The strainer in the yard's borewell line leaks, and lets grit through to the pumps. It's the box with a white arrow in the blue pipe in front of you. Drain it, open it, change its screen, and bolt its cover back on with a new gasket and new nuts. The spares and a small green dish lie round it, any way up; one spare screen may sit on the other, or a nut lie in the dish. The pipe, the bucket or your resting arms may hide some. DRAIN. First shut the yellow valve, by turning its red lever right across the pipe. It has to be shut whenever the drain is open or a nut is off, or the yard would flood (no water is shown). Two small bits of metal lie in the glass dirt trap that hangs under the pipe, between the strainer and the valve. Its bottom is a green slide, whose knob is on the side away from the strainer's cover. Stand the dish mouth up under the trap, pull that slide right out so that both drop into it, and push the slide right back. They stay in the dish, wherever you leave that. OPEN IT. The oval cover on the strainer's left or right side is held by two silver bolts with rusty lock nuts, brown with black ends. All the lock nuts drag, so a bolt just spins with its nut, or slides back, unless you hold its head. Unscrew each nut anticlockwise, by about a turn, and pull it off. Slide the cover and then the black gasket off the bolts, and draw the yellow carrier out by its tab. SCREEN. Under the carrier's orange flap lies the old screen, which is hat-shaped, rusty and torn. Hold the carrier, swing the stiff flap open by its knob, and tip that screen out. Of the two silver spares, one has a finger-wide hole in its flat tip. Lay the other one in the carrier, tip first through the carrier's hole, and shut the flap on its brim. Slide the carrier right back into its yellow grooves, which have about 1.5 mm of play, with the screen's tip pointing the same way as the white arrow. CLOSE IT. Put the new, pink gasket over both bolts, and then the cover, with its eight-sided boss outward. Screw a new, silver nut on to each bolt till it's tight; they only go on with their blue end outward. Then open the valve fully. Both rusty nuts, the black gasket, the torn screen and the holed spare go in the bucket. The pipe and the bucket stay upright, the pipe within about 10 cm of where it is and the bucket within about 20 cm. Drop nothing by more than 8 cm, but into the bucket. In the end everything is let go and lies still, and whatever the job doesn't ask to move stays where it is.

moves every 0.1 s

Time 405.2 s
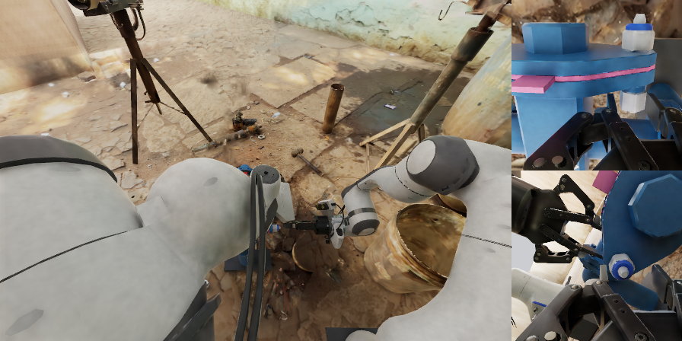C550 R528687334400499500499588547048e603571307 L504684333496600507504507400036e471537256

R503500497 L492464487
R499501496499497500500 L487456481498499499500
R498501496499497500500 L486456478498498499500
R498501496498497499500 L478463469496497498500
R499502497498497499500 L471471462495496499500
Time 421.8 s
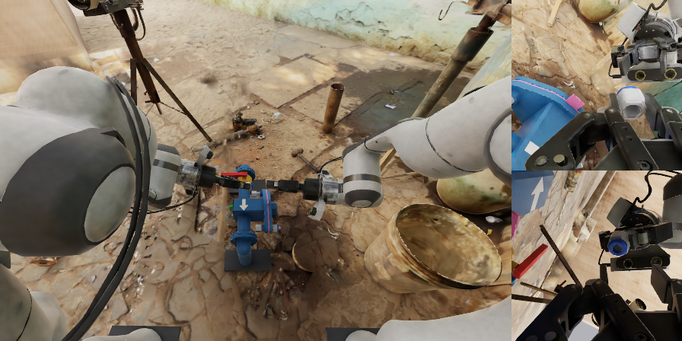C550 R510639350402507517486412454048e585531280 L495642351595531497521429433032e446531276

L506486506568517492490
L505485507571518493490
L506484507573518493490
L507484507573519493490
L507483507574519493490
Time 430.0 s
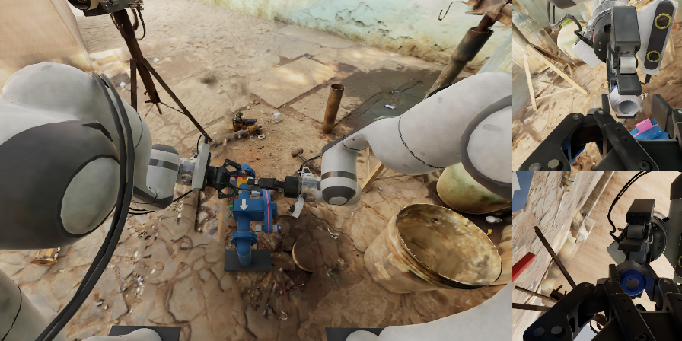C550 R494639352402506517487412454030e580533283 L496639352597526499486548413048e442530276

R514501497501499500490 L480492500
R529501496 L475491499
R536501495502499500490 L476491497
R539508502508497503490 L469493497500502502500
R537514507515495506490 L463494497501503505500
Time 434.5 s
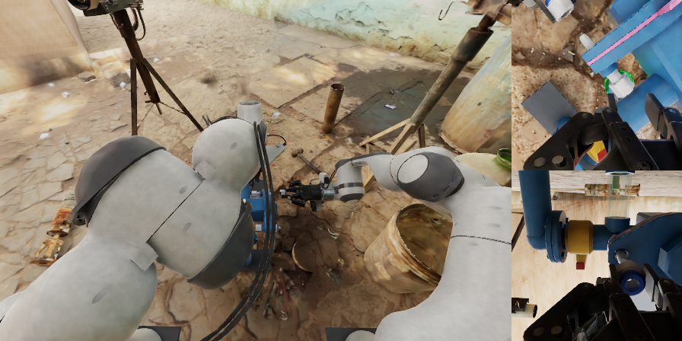C550 R529689373400501497503501400030e607588309 L498672375504598482449486415036e476557280

R502499499 L497503503497425516500e509512499
R502500498 L497503502498447511500
R500500497 L497503502498468507500
R498499498 L497503502498485504500
R498499498 L497503501499492503500
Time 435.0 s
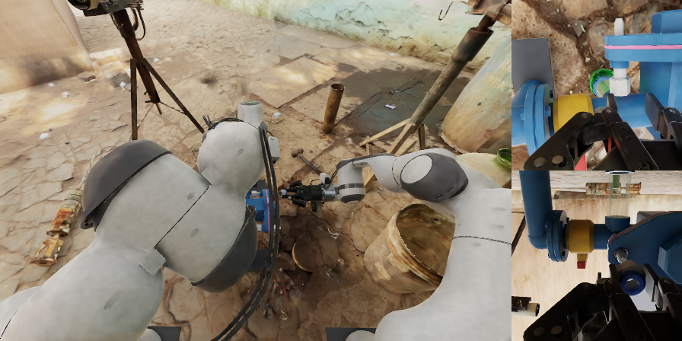C550 R529689373400500498502501400030e608589309 L499672375503598482500482402036e477558279

L497503502499495502500
L497502502499497502500
L498502502
L499502501
hold
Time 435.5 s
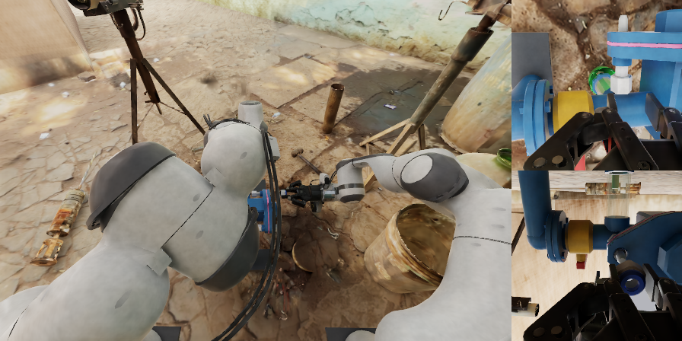C550 R529689373400500498502500400030e608589309 L498672376502598481504481402036e478559280

hold
hold
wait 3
L500511498
L500523496
L499523496
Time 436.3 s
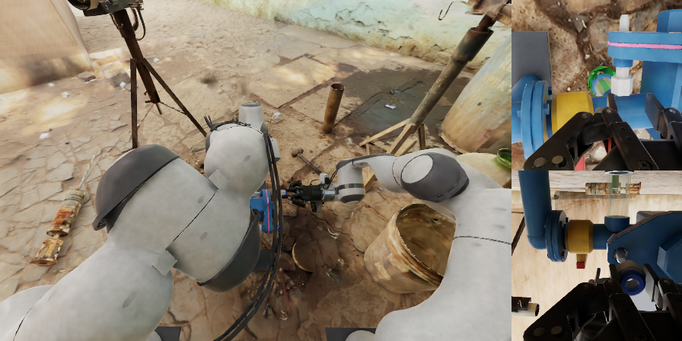C550 R529689373400501498502500400030e608589309 L498675375502598480504480402036e479561280

L499527496
L500527497
L501521499
L500520499
L500518500
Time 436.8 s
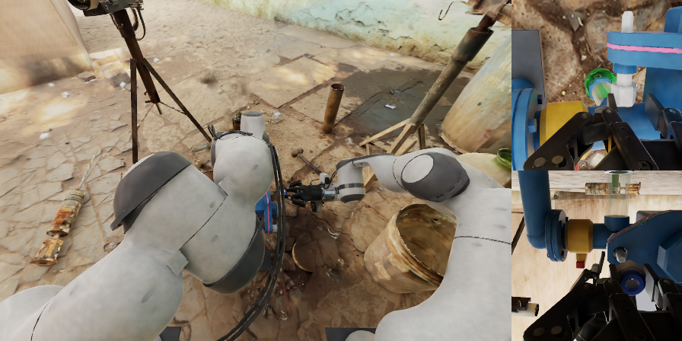C550 R529689373400501498502500400030e608588309 L498682373501598479505479402036e480565281

L500517500
L499514500
L499513500
L499512500
L499513500
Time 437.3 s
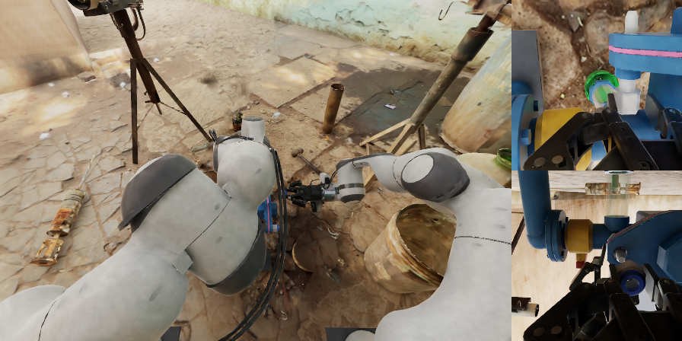C550 R529689373400501498502500400030e608588309 L498686373500598480505480402036e481567281

L499514500
L498514500
L498511500
L498508501
L499505501
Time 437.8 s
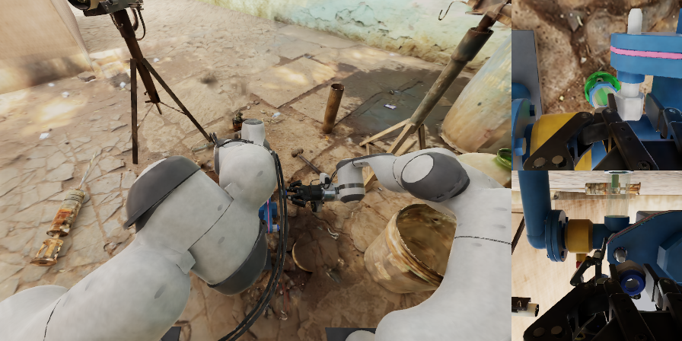C550 R529689373400501498502500400030e608588309 L498689372500598480505480402036e482568281

L499504501
L499504501
L499504501
L499503500
hold
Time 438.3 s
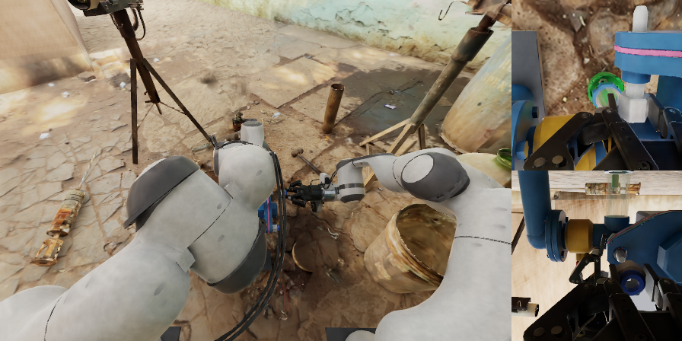C550 R529689373400501498502500400030e608588309 L498691373501598481504481402036e481568282

L501497498500500499464
L502496498499500499464
L502496499500500500467
L502496500500500500470
L502496500500500500470
L501496500500500500470
L501496500
L501496500
L501496500
L501496500
L501496500
L501496500
L501496500
L501496500
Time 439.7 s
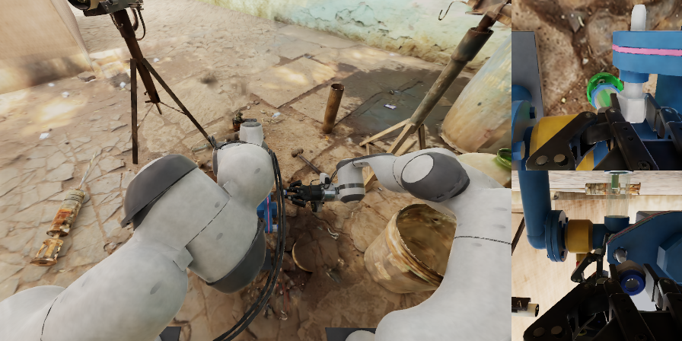C550 R529689373400501498502500400030e608588309 L497691372502598481503481402030e481568282

L501497500
L502497500
L502497500
L502497500
L502497500
L502497500
L502497500
L502497500
L502497500
L505497500
L507497500
L509497500
L509497500
L509497500
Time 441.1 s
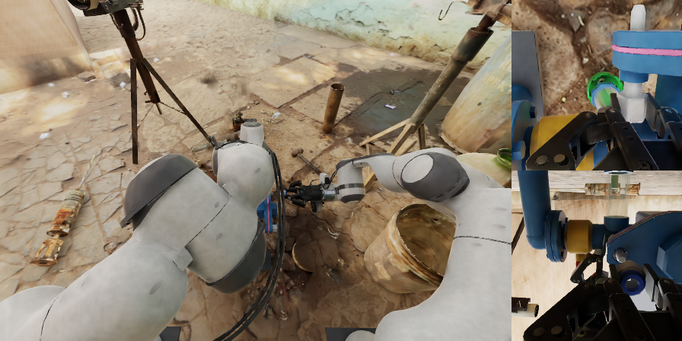C550 R529689373400501498502501400030e608588309 L497691372501598481503481402030e481567282

L509497500
L509497500
L509497501
L509497501
L509497501
L509497501
L509497501
L509497501
L509497501
L509497501
L509497501
L509496501
L509495501
L509495501
L509495501
L509495501
L509495501
L509495501
L509495501
L509495501
L509495501
L509495501
L509495501
L509495501
L509495501
L509495501
L509496499
L509497497
L509497497
L509497497
L509497497
L509497497
L509497497
L509497497
L509497497
L509497497
L509497497
L509497497
L509497497
L509497497
L509497497
L509497500
L509497503
L509497505
L509497505
L509497505
L509497505
L509497505
L509497505
L509497505
L509497505
L509497505
L509497505
L509497505
L509497505
L509497505
L509497505
L509500503
L509502501
L509503501
L509503501
L509503501
L509503501
L509503501
L509503501
L509503501
L509503501
L509503501
L509503501
L509503501
L509503501
L509503501
L509503501
L505502500
L502501500500500500490
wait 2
L502501500500500500514
L502501500500500500506
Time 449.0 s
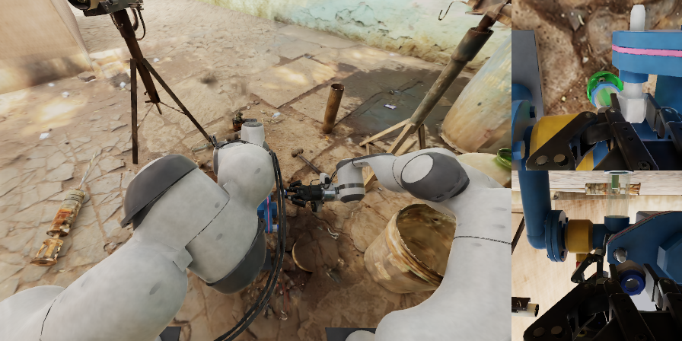C550 R529689373400501498502501400030e608588309 L498690372500598481503481402033e481567281

L502501500500500500506
L497505499
L485516497499499503500
L479523498499499504500
L481523499499499504500
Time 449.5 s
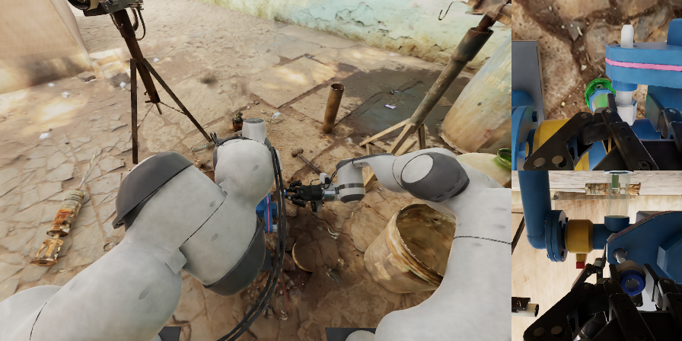C550 R529689373400501498502501400030e608588309 L500687372502598481504481402036e481565281

L488517502
L494511501
L500504502
L504491504
L504483504
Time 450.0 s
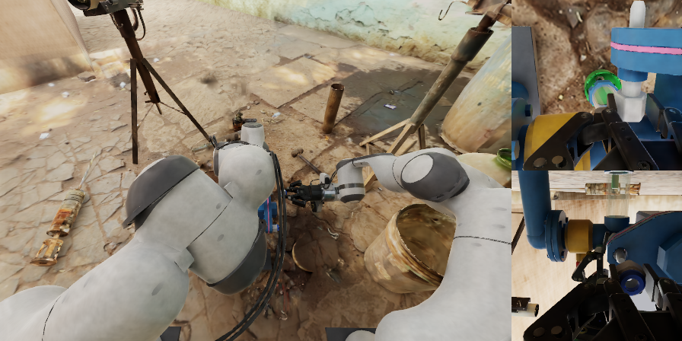C550 R529689373400501498502501400030e608588309 L497691372499598480505480402036e481568281

L504477503
L505473501
L505470498
L504468495
L503460494
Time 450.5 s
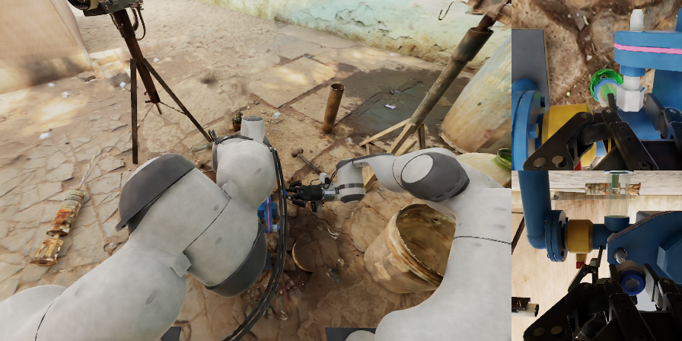C550 R529689373400501498502501400030e608588309 L498685374500598483505483402036e481566280

L501452493
L500460492
L500471491
L499484490
L498491489
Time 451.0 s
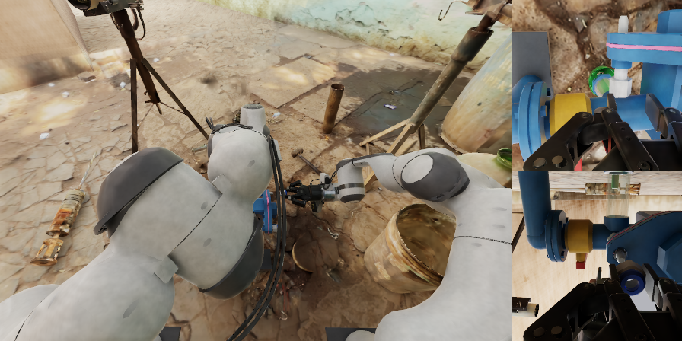C550 R529689373400501498502501400030e608588309 L498674374500598482504482402036e480560278

L499495491
L500495494
L501496497
L501498499
hold
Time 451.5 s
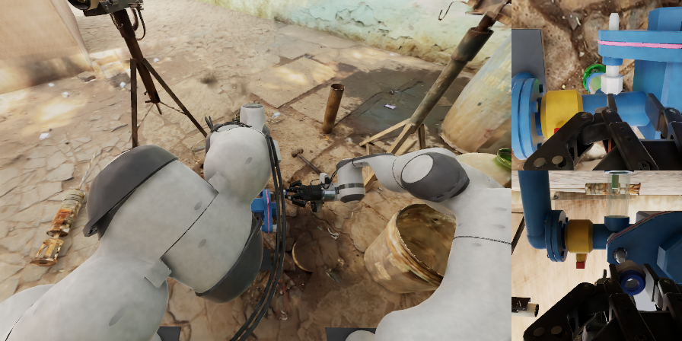C550 R529689373400501498502501400030e608588309 L498673372500598481504481402036e479558277

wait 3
L500501502
L500500502
L500500502
L500500502
L500500502
L499512505
L499523508500501499500
L499523509
L500527510
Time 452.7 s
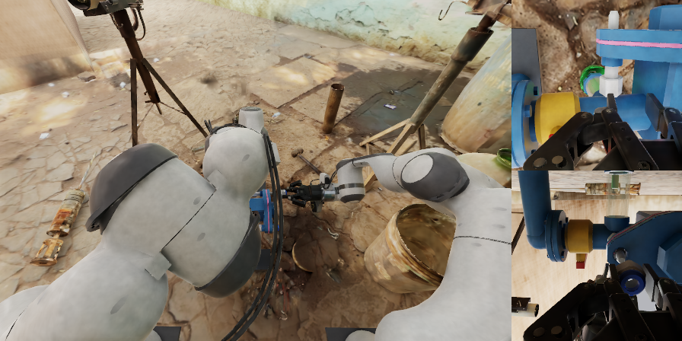C550 R529689373400501498502501400030e608588309 L497677371501598479505479402036e478559279

L501528510
L503523509502502499500
L504523508502502499500
L505521508502502498500
L505521508503501498500
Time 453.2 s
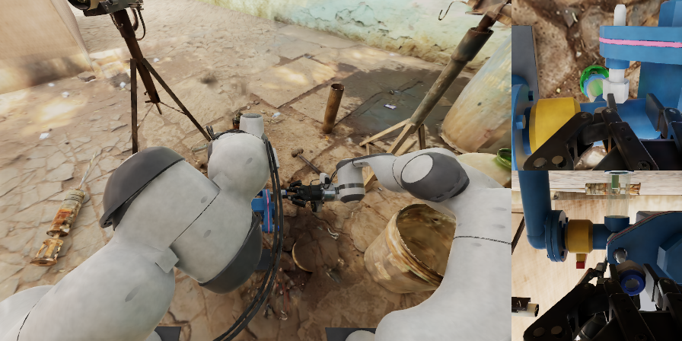C550 R529689373400501498502501400030e608588309 L497683371500598479505479402036e479562280

L505517509503501498500
L504517508503501498500
L504516508502501498500
L503517507502502498500
L503519506502502498500
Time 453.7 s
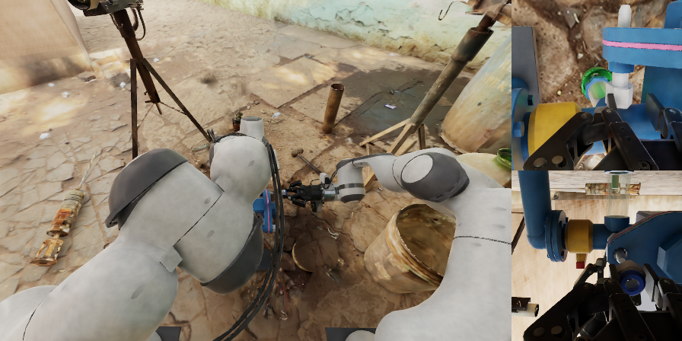C550 R529689373400501498502501400030e608588309 L497685371500598479505479402036e480563281

L503521505502502498500
L503519505502501498500
L503516504
L503514504
L503513503
